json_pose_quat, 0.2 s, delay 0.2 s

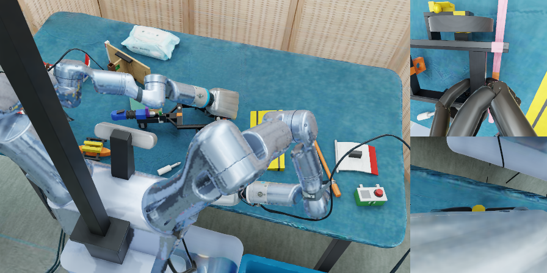R 191 -164 36, 26 12 -96, -30 95 4, 15, tips -5 100 108, -24 112 138, -25 80 84, -39 82 69, -57 80 62. L 451 -104 57, -5 20 -98, 31 -93 -20, 20, tips 25 94 112, 55 112 138, 46 80 85, 53 84 62, 67 80 48. Camera -353 -277 1058, 57 15 -80, 27 -96 1
{"right": {"position": [0.191, -0.164, 0.036], "rotation": [0.140, -0.146, 0.978, 0.041], "gripper": 0.015, "thumb": [-0.005, 0.100, 0.108], "index": [-0.024, 0.112, 0.138], "middle": [-0.025, 0.080, 0.084], "ring": [-0.039, 0.082, 0.069], "little": [-0.057, 0.080, 0.062]}, "left": {"position": [0.451, -0.104, 0.057], "rotation": [0.102, -0.982, -0.159, 0.010], "gripper": 0.020, "thumb": [0.025, 0.094, 0.112], "index": [0.055, 0.112, 0.138], "middle": [0.046, 0.080, 0.085], "ring": [0.053, 0.084, 0.062], "little": [0.067, 0.080, 0.048]}}

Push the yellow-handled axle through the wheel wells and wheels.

{"right": {"position": [0.203, -0.160, 0.036], "rotation": [0.141, -0.147, 0.978, 0.041], "gripper": 0.000}, "left": {"position": [0.451, -0.103, 0.057], "gripper": 0.000, "index": [0.055, 0.111, 0.138]}}
